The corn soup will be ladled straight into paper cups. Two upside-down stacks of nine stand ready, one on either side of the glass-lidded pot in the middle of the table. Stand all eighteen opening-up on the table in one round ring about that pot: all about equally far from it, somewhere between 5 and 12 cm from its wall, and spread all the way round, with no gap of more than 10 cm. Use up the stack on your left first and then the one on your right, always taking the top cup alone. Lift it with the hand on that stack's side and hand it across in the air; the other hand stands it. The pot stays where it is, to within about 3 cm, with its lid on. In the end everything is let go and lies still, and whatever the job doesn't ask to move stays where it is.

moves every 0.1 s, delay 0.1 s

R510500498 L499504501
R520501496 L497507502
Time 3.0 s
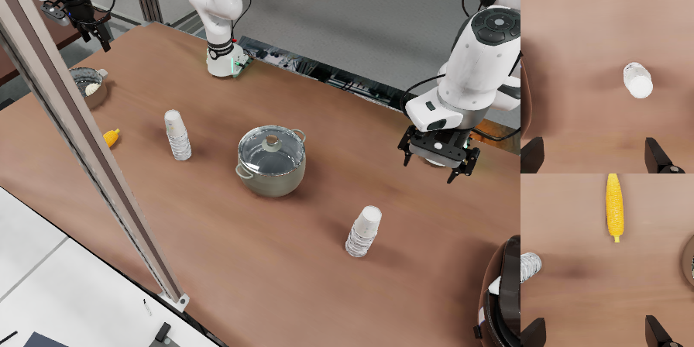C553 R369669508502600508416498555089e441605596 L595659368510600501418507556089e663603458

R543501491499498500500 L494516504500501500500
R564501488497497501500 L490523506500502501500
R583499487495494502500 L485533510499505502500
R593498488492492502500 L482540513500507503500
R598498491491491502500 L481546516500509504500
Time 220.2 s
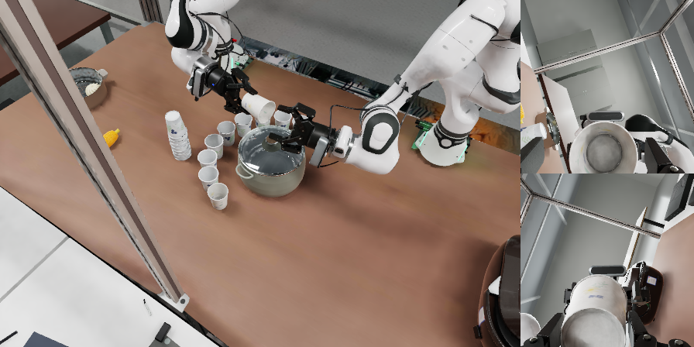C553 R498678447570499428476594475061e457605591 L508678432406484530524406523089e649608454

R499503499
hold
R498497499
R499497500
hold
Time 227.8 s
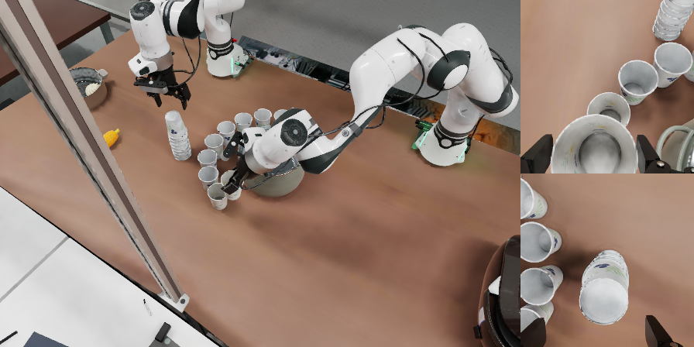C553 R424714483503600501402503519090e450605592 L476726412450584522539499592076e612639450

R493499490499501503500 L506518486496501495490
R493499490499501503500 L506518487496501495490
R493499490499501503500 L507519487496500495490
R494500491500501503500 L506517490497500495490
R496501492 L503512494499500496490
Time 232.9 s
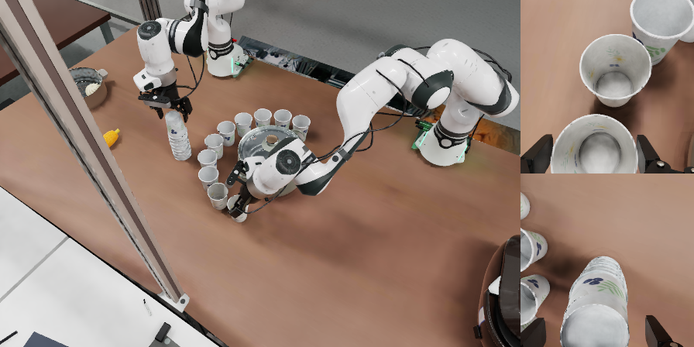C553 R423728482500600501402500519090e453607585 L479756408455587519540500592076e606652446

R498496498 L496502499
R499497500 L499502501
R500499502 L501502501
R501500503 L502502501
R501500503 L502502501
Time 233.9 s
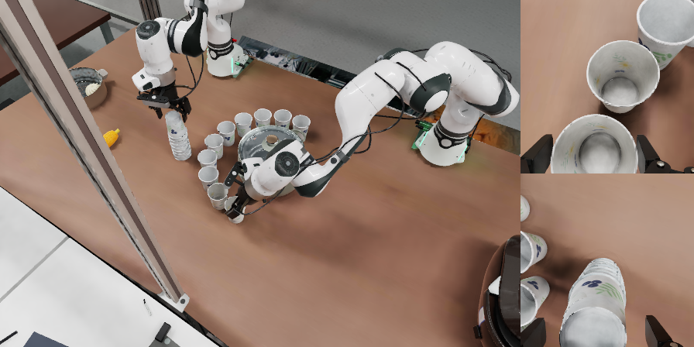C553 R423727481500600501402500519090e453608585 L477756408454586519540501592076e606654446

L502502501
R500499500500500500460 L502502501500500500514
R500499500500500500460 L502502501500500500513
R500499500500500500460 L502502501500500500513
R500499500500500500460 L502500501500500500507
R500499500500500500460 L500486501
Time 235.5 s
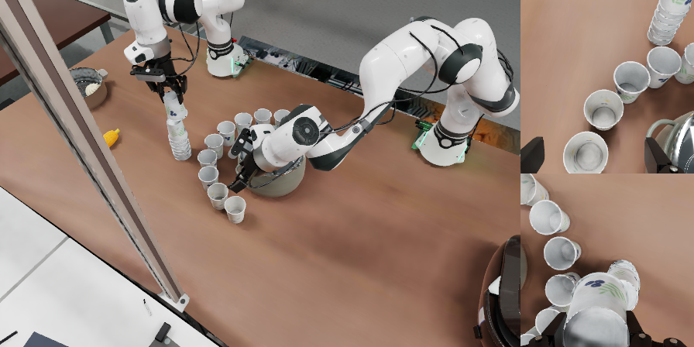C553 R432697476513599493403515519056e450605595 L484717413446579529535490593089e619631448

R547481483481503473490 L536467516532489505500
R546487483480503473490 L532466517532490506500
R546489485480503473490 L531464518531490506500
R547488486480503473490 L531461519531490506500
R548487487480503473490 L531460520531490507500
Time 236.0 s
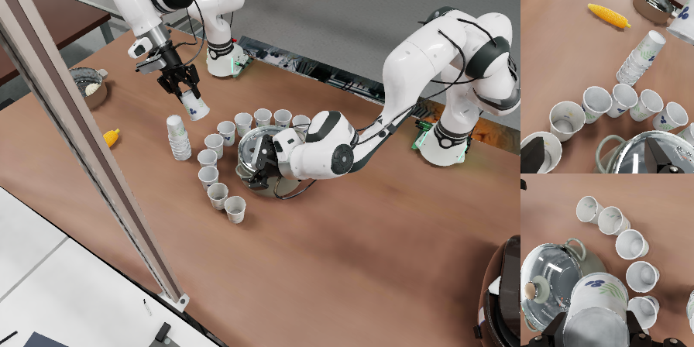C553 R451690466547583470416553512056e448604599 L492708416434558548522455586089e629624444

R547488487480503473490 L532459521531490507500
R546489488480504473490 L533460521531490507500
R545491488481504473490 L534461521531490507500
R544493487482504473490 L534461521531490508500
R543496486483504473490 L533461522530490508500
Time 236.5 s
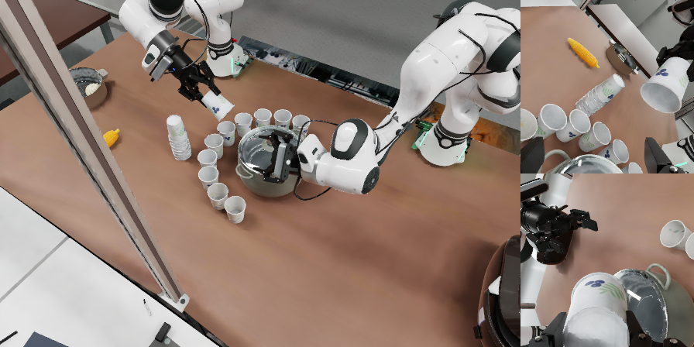C553 R470682458573547450443582495056e448604598 L499697421422529555517425564089e637618444

R542499484484503474490 L533462522530490508500
R540503482485503476490 L532463523528490507500
R539507481487502478490 L531463522526491507500
R538510481491502483490 L529463524522493506500
R537511481494501488490 L527463525518495505500
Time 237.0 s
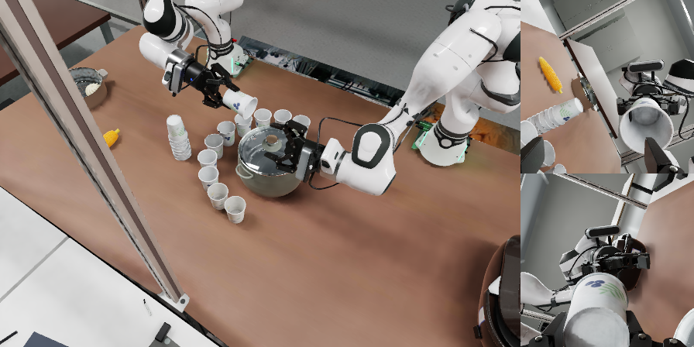C553 R487676451581507442474593474056e453606591 L506688426413503548518409537089e644613447

R531512483497501493490 L521467524513497503500
R525509484500501497490 L515470522509498502500
R514509489 L511475517506500501500
R506508493 L509479511504501501500
R501510497503501500490 L508483507503501500500
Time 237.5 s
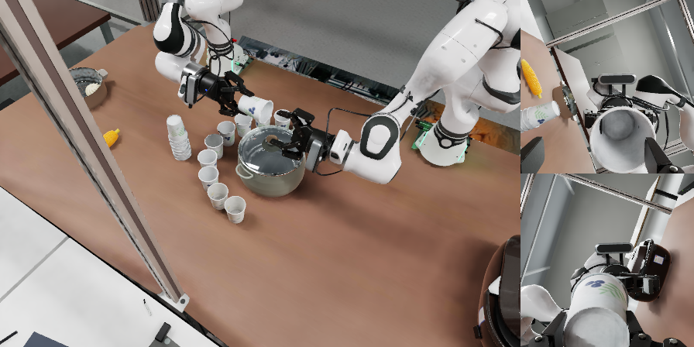C553 R496676446581498442480593469056e458608584 L509683432411496545519407530089e648609451

R499511498503502500490 L507485505503501500500
R499512499503501500490 L507485504503501500500
R499513499503501501490 L507485504503501500500
R500512499503501501490 L507486504
R500509499503501500490 L506490504
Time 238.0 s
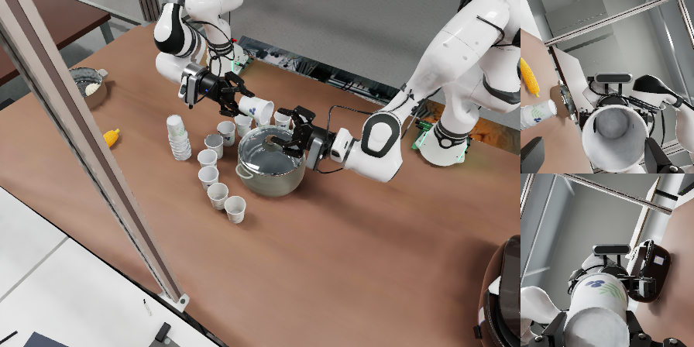C553 R496678446581499442480593470056e459609583 L510680433411495545519406528089e649609452

R499506500 L504495503
R499502500 L502499502
hold
R498498501 L499502499
R499498501 L498501499
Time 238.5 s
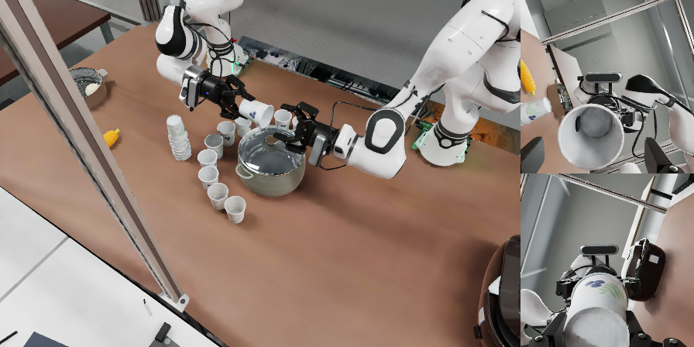C553 R496680445581500441479594472056e459609582 L512678434411495546519406527089e651607454

R499497501 L498501499
R499497501 L498501499
R500497501 L498501499
R500497501 L498501499
R500497501 L498501499
R500497501 L498501499
R500497501 L498501499
R500497501 L498501499
R500498501 L498501499
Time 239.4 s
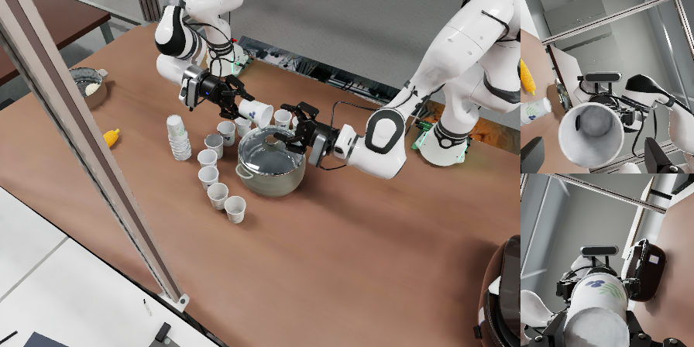C553 R496679445581500441480594472055e459609582 L512678434411495545519406527089e651607454

L498501499
L498501499
L498501499
L498500499
hold
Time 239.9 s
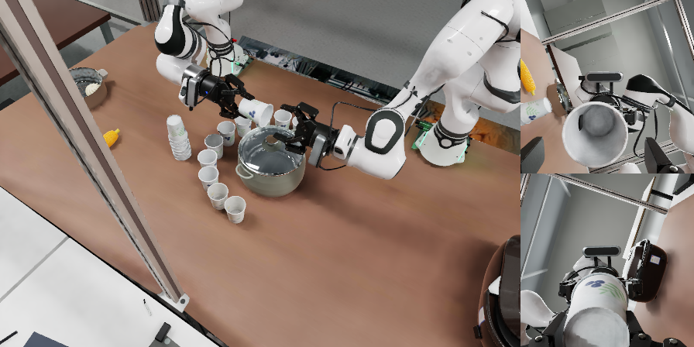C553 R496679445581500441480594472055e459609583 L511679434411495546519406527089e650608453

hold
hold
L494501504
L489502508
L483502511
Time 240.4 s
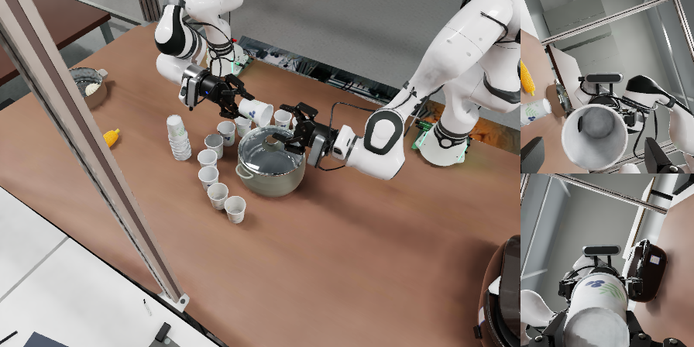C553 R496679445581500441480594472055e459609583 L510678434411495546520406527089e650608453

L480503511
L478503511
L479503510
L481503509
L483503508
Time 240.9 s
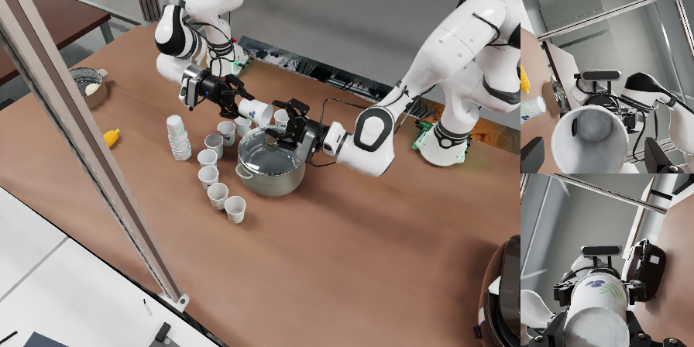C553 R496679445581500441480594472055e459609583 L504678439412494547520406526089e647609452

L488503505
L492503502
L495502500
L496502499
L496502499
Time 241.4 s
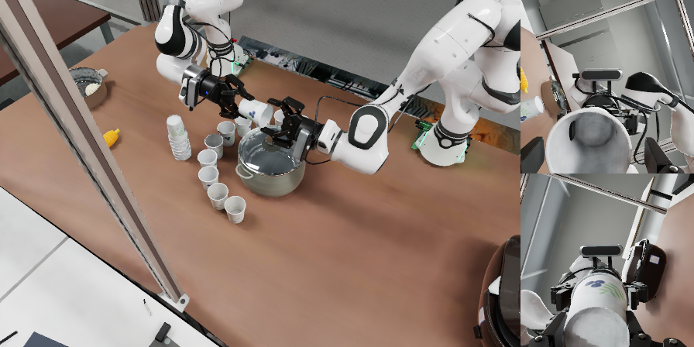C553 R496679445581500441480594472055e459609583 L502679440412494547520406526089e646610452

L497502500
L498501500
hold
hold
hold
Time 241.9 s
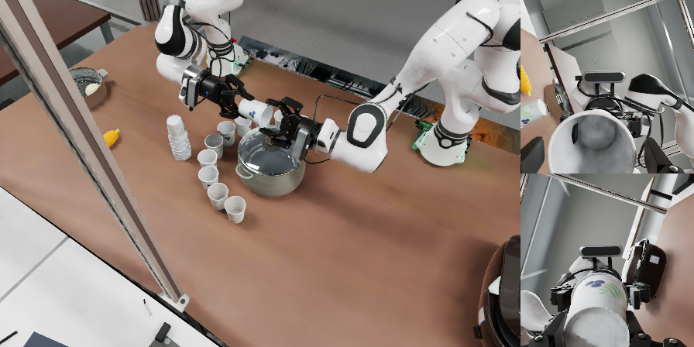C553 R496679445581500441480594472055e459609583 L501679440411495546519406527089e646610452

hold
hold
L501500500500500500460
L501499501500500500460
L501499501500500500460
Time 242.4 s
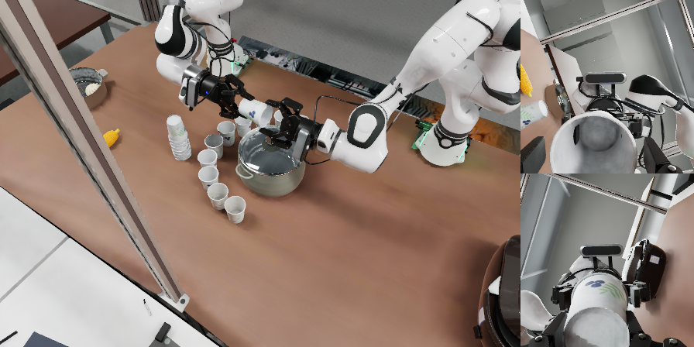C553 R496679445580500441480594472055e459609583 L501679439411495545519406528072e646610452

L501499502500500500460
L501499502500500500460
L501499502500500500460
hold
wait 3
R501500501500500501534
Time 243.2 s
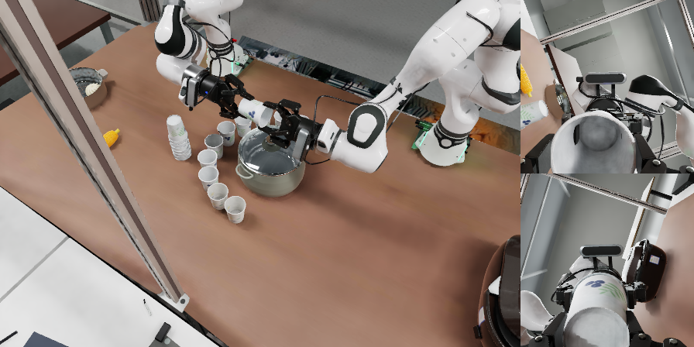C553 R496679445580500441480594472055e459609583 L501679440411495545519406527072e646610452

R501500500500500501534
R494500506500500501534 L509499495
R486501511500500501525 L517500488
R468502523502500503512 L519513466
R451502532503500505500 L519525449
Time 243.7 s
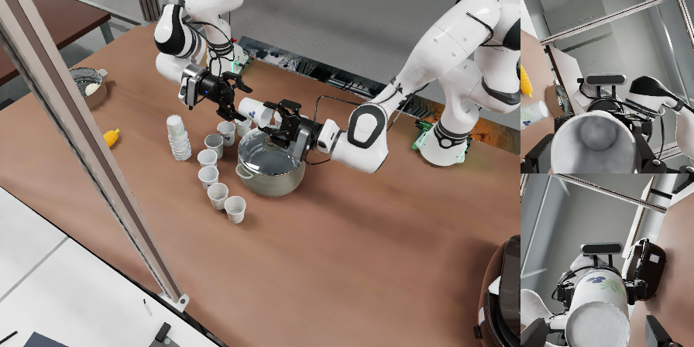C553 R494680448581501441479594473089e457608586 L502679437410495544519406528072e645611451

R442501537508500512500 L511541441497503498490
R440499537512500517500 L501554439493506495490
R445497533515501521500 L491553450486510490490
R450496529516501522500 L486546462480513486490
R453501526516501523500 L485538470476513482490
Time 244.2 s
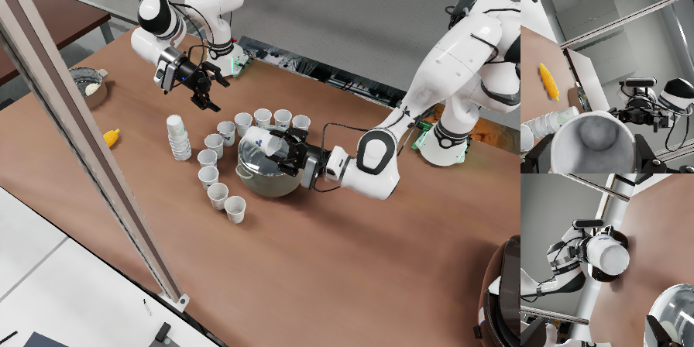C553 R473682460578529445457589486089e448604598 L506694419412507548514409539072e642615444

R454507524517501524500 L486531475474513479490
R454512521517501525500 L487528478473512478490
R454514518518501525500 L489529478472511478490
R453515514518501525500 L491533476472511478490
R452516511518501525500 L492537475472511478490
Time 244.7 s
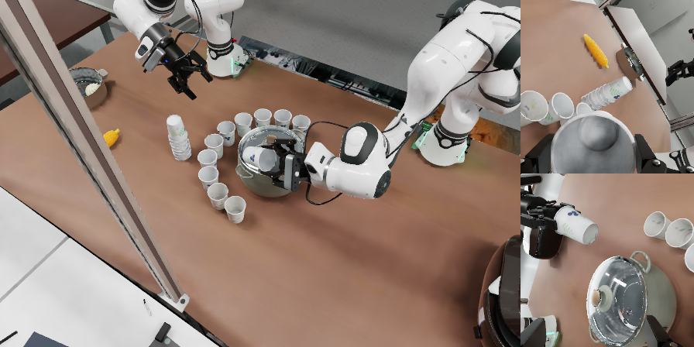C553 R455686472563565457429571503089e442603610 L502701413427545551501426568072e637618444

R451520509518501526500 L492539473472510478490
R452523509519500526500 L492540472472510478490
R454527509520500526500 L492540472472510478490
R454532508521501526500 L492540472472509478490
R455539505521501527500 L493540471472509478490
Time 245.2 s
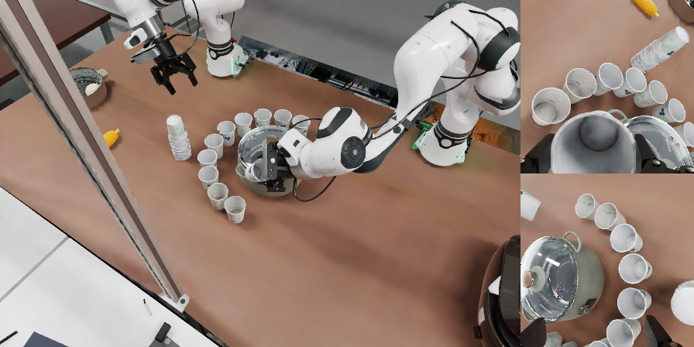C553 R438692479537589473410541513089e444603609 L500711409449577538499455590072e629622447

R457544503522501527500 L494541471471509478490
R462548500521501525500 L495540472472508479490
R466550499519501523500 L496538473473507480490
R473550496516502519500 L498537475477505482490
R478549496513502515500 L499536475479504484490
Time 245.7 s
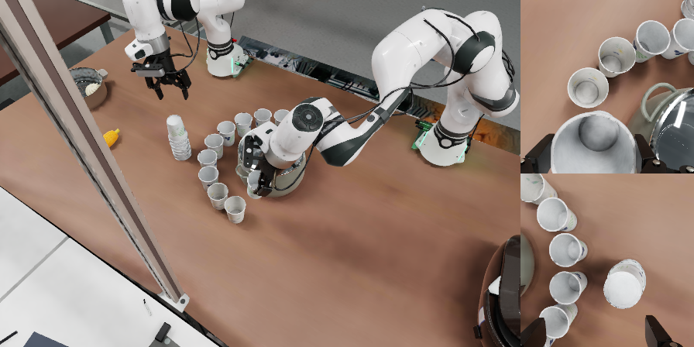C553 R427707483509599493402510517089e448604600 L498721406471595514505487599072e621628451

R483540494509502510500 L502535476485502487490
R486532492505502507500 L504533476489501490490
R488520492503502505500 L505525477492499492490
R490512492502502503500 L506518477494498494490
R492507494502502503500 L506512478495498495490
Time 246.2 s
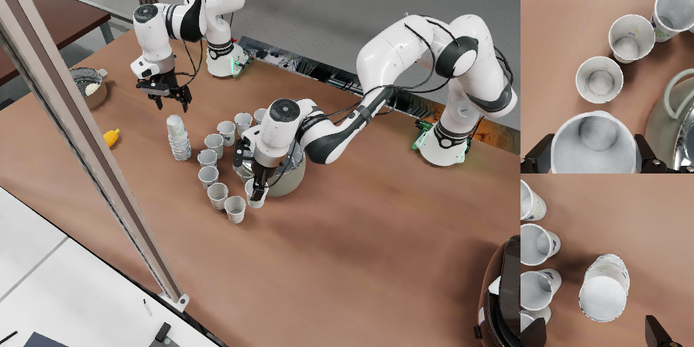C553 R425717483502600499402502518089e450605592 L497729404479598505508497600072e615633453

R492505494502502502500 L506509480496498496490
R492505494502502502500 L506509481496498496490
R492505494502502502500 L506509482496498495490
R492505494502502502500 L505509484497498496490
R494505495502502502500 L503507489498498497490
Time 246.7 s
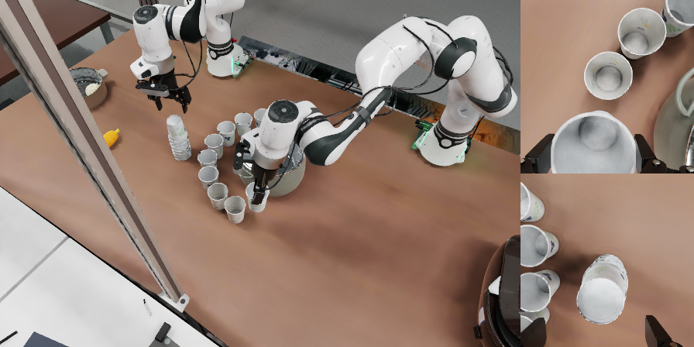C553 R424718482502600499402502518089e451606591 L498730401482598501507500600072e615634453

R496504497 L501504494
R498502499 L501501498
hold
R501498502 L501498502
R502497503 L501498502
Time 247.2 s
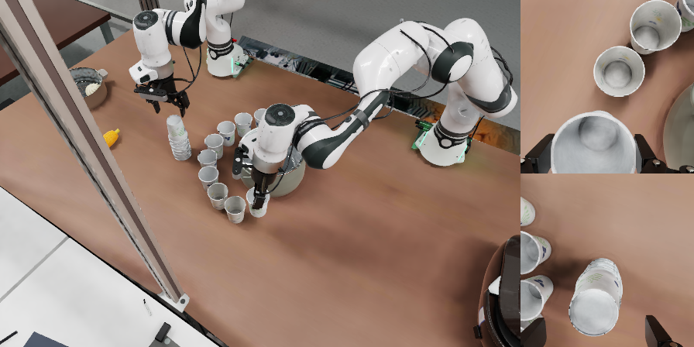C553 R422719481500600501402499520089e452607588 L498732399483599500506501600072e614636452

R502497503 L501499502
R503498503 L501499502
R503498502 L501499502
R503498502 L501499502
R503498502 L501499502
R503498502 L501499502
R503498502 L501499502
R503499502 L501499501
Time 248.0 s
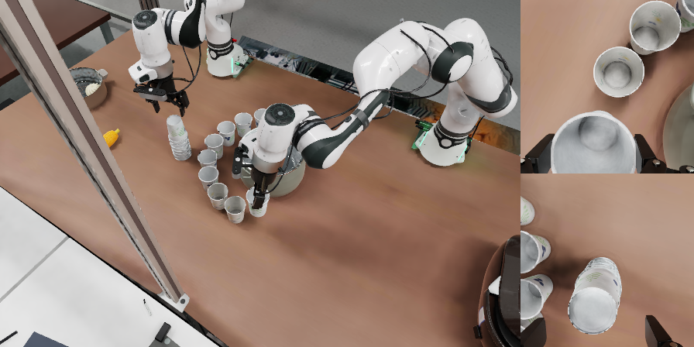C553 R422719481500600501402500520089e452606588 L498731399483599500506501600072e614636452

R503499502 L502499501
R502501502 L502499501
R502502502 L502499500
R501502502 L502499500
R501502502 L502499500
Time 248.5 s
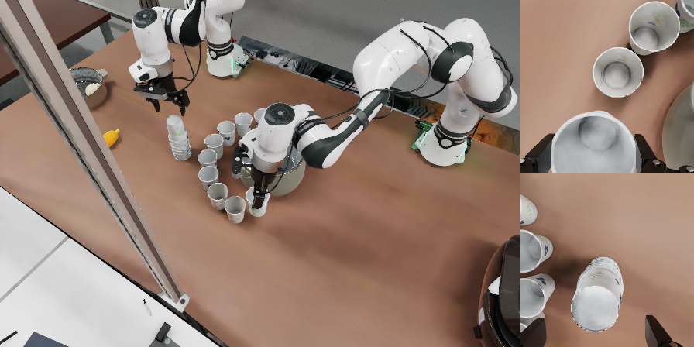C553 R423718481500600501402500520089e452606589 L498731399483599500506501600072e614636452

L502500501
L502500501
L502501501
hold
hold
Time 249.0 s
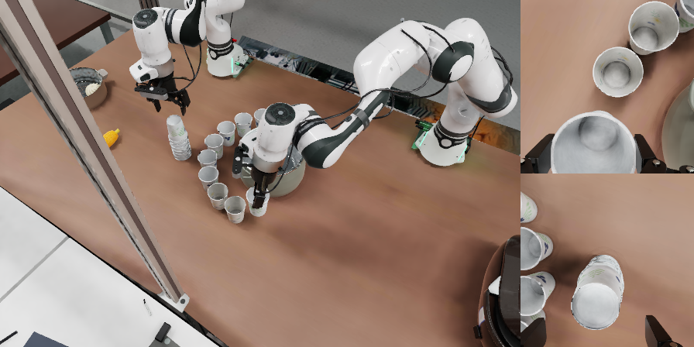C553 R423719482500600501402500520089e452606589 L498731399483599500506501600072e614635452

R499502498 L500508500
R500505497 L499516500
R500510497 L498530499
R501514496 L496541498
R501518495 L494547496
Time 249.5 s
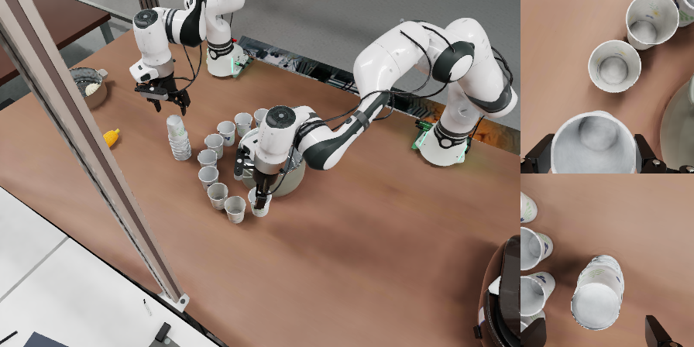C553 R423720482500600501402500520089e452606589 L500736401484599501506500600072e613636452

R501520494 L492549495
R500521494 L491542494
R499523493 L490535494
R499523492 L491526494
R499523492 L491520494
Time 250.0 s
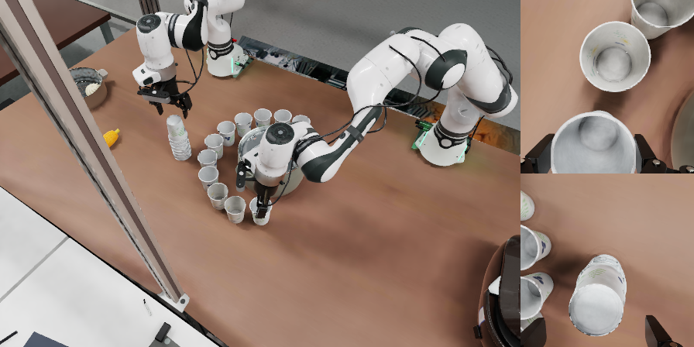C553 R424725483500600500402500520089e452607588 L501750401485599501505500600072e611640451

R498521492 L491517494
R498520492 L491516494
R498517492 L491517494
R499515492 L491518494
R499513492 L491515494
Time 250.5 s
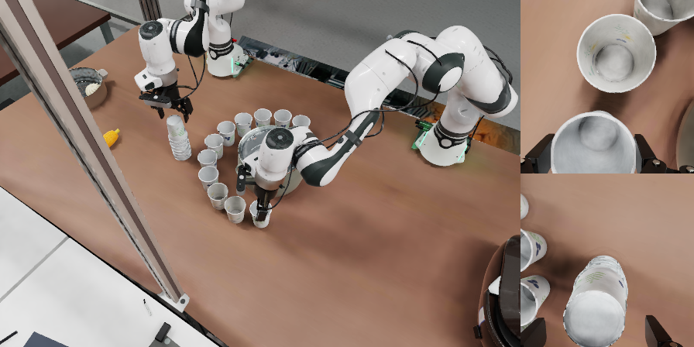C553 R424729483500600500402500521089e453607586 L501754401485599501505500600072e610642450

R499511492 L491512494
R499509492 L491509495
R499509492 L490507495
R499509492 L491506495
R498508493 L492505496
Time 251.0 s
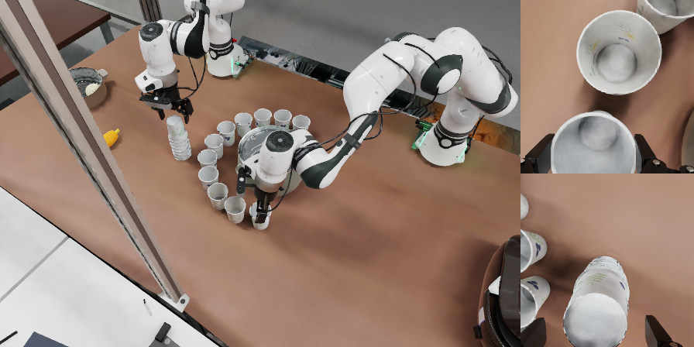C553 R424730482501600500402501520089e453608585 L500756400484599500505501600072e609644450

R497506494 L493503497
R497502495 L495502499
R497498495 L497502500
R498496497 L499502502
R499497499 L500501502
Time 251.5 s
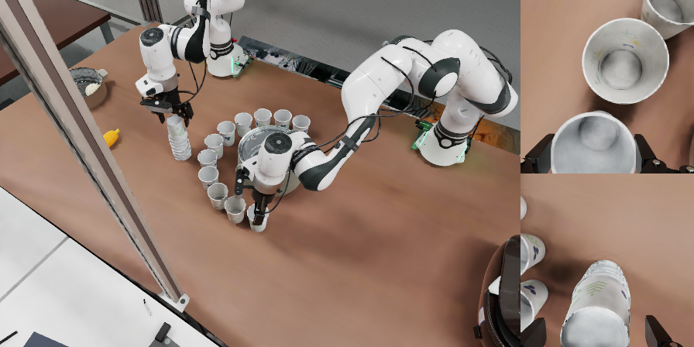C553 R423732480500600500402500520089e454609582 L498756399483598499506502600072e609645449

R499498502 L501501502
R500499503 L502501502
R500499503 L502501502
R501499503 L502501502
R502499502 L502501502
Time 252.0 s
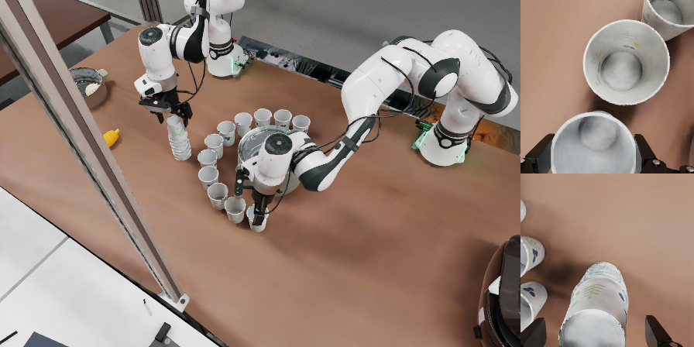C553 R423732480500600500402500520089e454609582 L498756399482598500506501600072e608646449

R502499501 L502501502
R502499501 L502501502
L502501502
L502501502
L502501502
R500499501500500500460 L502501502500501499518
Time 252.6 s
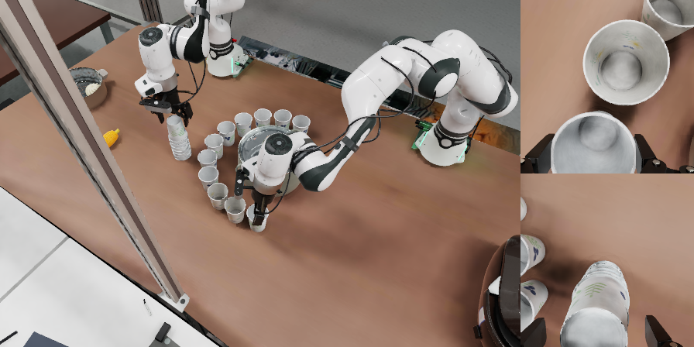C553 R423732480500600501402500520089e454609582 L498756399482598500506501600072e608646449

R500499501500500500460 L502501502500501499518
R500499501500500500460 L502501502500500499518
R500499501500500500460 L500500501500500500511
R500499500500500500460 L498486498
R500499500500500500460 L498475497
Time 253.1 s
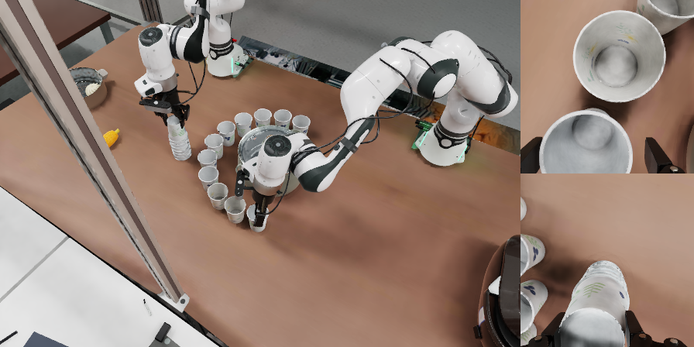C553 R423732480500600501402500520056e454609582 L499758400484599501507500600089e609645449

R500489500500500500460 L499452498
R500479500 L503432500
R500455501 L510414506
R499434501 L516404511
R508421497497500498490 L522410516504497503500
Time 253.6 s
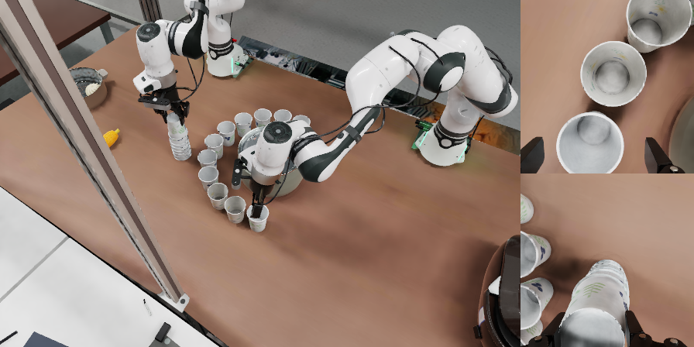C553 R424723480502600501402502519056e453608586 L496738402481598503508498600089e613638450

R518417493495501495490 L528420520509494505500
R531434488490501487490 L529440520517491509500
R541452483487501481490 L528454520523489513500
R547470480485501475490 L526464518526489515500
R547481480484500474490 L525468516526490516500
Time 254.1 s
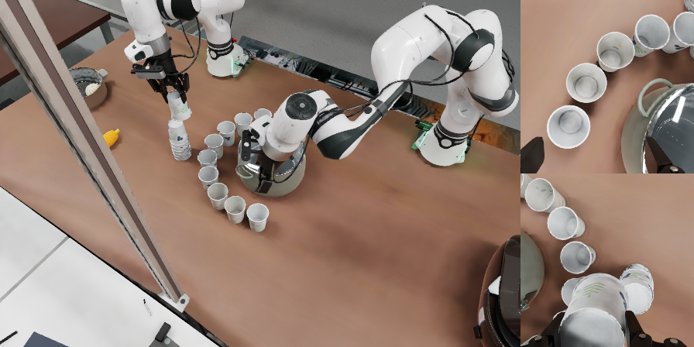C553 R438696473525596486405527517056e449604596 L501714409466591525500473596089e625624450

R544486479483501473490 L523468517525490516500
R543489479482501473490 L522467519525490516500
R543490481482502473490 L522466521525490516500
R544490482482502473490 L523466523525490516500
R545491482482502473490 L524466523525490516500
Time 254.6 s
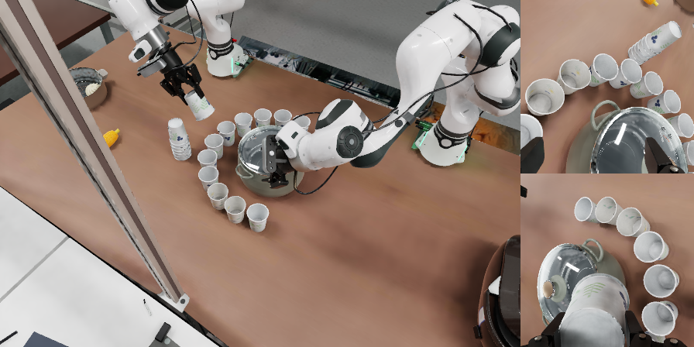C553 R454689465556576468421561507056e448604597 L503704414444569546498444583089e634618447

R545492482482502473490 L525467524525490515500
R543495482483503473490 L525468524525490515500
R543498481484502473490 L525469525525490515500
R542502480485502473490 L525471526525490515500
R542505478486501474490 L524472526525490514500
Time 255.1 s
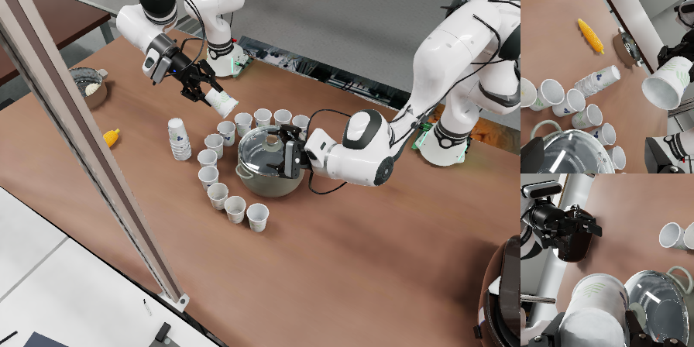C553 R473679457580537452452587487056e450605594 L507692421425535556505418557089e642614447

R540509477487501476490 L523474526523491513500
R540511476488501478490 L522475526521492512500
R539513476492501484490 L519477527518493509500
R539514477495501488490 L517478529515494507500
R533514480498501494490 L513482527509496504500
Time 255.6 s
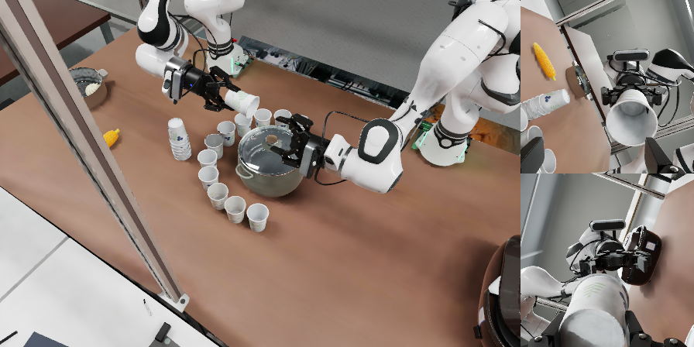C553 R489676449586502448480593470056e454608584 L509683428416504554516407533089e646611449

R527513482 L509486526505498502500
R516513487 L509491519
R507514490503501501490 L509495513
R502516493503501502490 L510498509
R500517494504501502490 L511499507
